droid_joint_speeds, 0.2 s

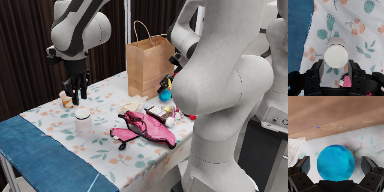R joints 60 21 -33 -146 132 152 -130, 425 -63 36, 39 42 -82, -11 -86 -49, 80. L joints -18 3 29 -139 -1 142 -55, 475 350 162, 0 1 -100, 38 -92 -1, 39. Camera -241 750 616, 61 -62 -49, -71 -71 1

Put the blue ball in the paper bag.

[0.00, 0.02, 0.00, 0.01, 0.02, -0.02, -0.02, 0.10, 0.00, 0.00, 0.00, 0.00, 0.00, 0.00, 0.00, 0.54]
